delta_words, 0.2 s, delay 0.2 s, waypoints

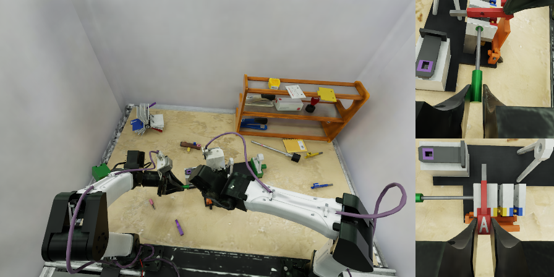R 37 673 319, -7 70 71, 98 -8 17, 16. L -90 719 332, 96 27 11, 17 -22 -96, 14. Camera 819, 1 79 62, 100 -2 0

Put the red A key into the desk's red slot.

R left 2 down 2 near 1 cw 1 tipleft 1 close 16 L down 1 tipaway 0 close 14
